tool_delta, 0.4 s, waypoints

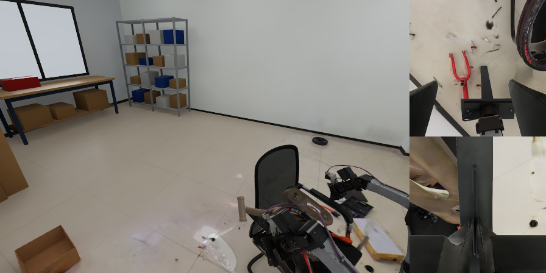R 813 910 985, -32 81 49, 85 2 53, 5. L 297 792 520, -22 88 42, 90 1 44, 87. Camera 1127, 0 43 90, 100 0 0

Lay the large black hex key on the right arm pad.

R501500501500501500495 L500500500
